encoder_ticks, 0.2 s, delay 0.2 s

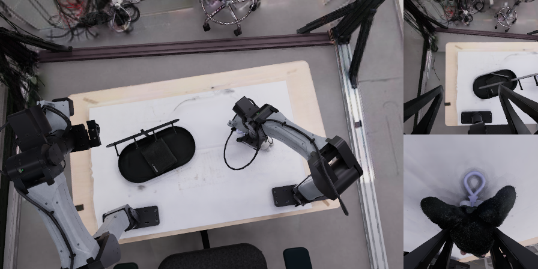R joints 31 98 58 -55 2 -20, 222 -181 29, -8 -8 -99, 78 -63 -1, 55. L joints 13 77 98 -84 7 10, 273 352 308, 46 -1 -89, 1 -100 2, 98. Camera 74 40 1040, 19 -3 -98, -15 -99 0
2402,3167,2704,1417,2067,1821,55,2194,2919,3161,1089,2126,2167,98

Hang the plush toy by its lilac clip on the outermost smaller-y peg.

2494,3034,2713,1434,2084,1942,50,2194,2919,3161,1089,2126,2167,98
